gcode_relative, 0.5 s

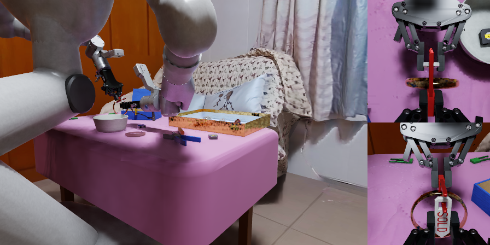R 308 -2 79, 38 92 -10, 92 -39 0, 15. L 327 43 106, -22 -57 -79, -93 37 -1, 7. Camera -518 -566 180, 92 35 -17, 36 -93 -1

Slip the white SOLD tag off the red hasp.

T1 G91 G1 X-4.8 Y-13.4 Z5.4 A0.0 B0.0 C0.0 S0.0
T2 G91 G1 X0.0 Y0.0 Z0.0 A0.0 B0.0 C0.0 S0.0
